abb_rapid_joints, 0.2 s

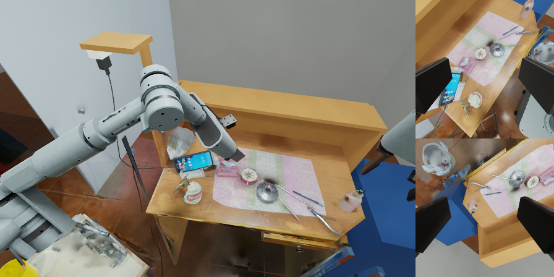R joints 5 40 64 -118 78 126 -90, 555 -408 382, 20 0 -98, 63 76 13, 88. L joints -17 96 -29 -82 -53 83 -10, 693 -64 355, 33 -48 -81, -89 -44 -11, 88. Base. Camera 301 1 757, 72 0 -69, 0 -100 0
T_ROB_R: MoveAbsJ [4.5,39.6,63.5,-118.4,78.3,126.3,-89.9], vmax, fine, tool0;
T_ROB_R: g_MoveTo 87.6;
T_ROB_L: MoveAbsJ [-17.1,95.5,-29.4,-82.1,-53.2,83.2,-9.6], vmax, fine, tool0;
T_ROB_L: g_MoveTo 87.7;
Set_base [0.0,0.0,0.0];

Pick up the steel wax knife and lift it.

T_ROB_L: MoveAbsJ [-16.8,94.9,-23.2,-78.8,-59.8,75.2,-5.3], vmax, fine, tool0;
Set_base [-0.1,0.0,0.0];
